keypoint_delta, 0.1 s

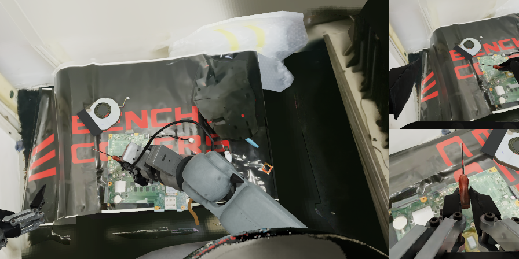R -177 1009 248, -69 67 28, 37 -1 93, 11. L -326 799 156, 13 56 82, 99 2 -17, 92. Camera 1068, 0 95 31, 100 0 0

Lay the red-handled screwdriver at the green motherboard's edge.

R473509493504501512496501491
